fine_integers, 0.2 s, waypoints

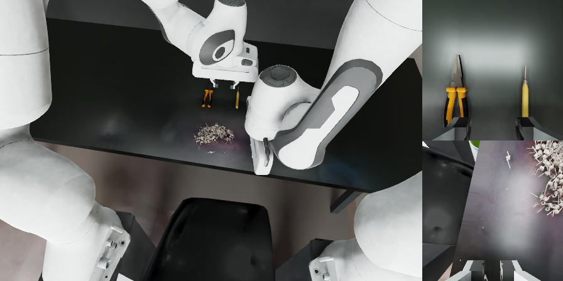R 281 -70 44, 0 3 -100, 99 16 0, 14. L 502 42 69, 1 2 -100, 2 -100 -2, 41. Camera -139 -1 707, 55 7 -83, 13 -99 0
28144,-6997,4447,-20147,-23787,-387,1420,50215,4153,6924,-31259,-386,-209,4060

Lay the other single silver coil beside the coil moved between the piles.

27605,-3034,5447,-19987,-24242,-1,1619,45893,13657,10924,-31348,30,-37,7798
